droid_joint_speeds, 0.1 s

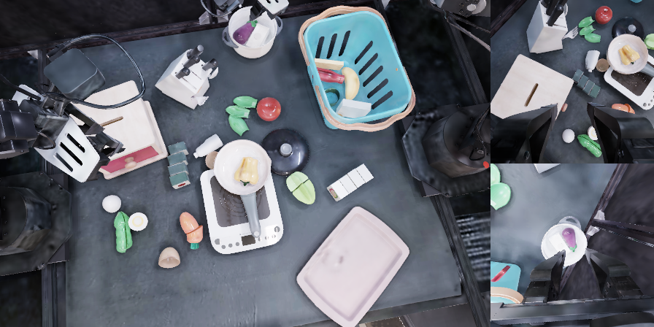R joints -45 28 -16 4 63 -74, 369 -69 116, 13 22 -97, 86 46 22, 36. L joints 5 -31 34 14 65 -37, 74 205 232, 25 -35 -90, -78 -63 2, 37. Camera -124 20 702, 24 -5 -97, -17 -99 1

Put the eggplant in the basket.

[0.10, 0.34, -0.39, -0.35, 0.38, -0.38, 0.37, 0.00, 0.00, 0.00, 0.00, 0.00, 0.00, 0.40]
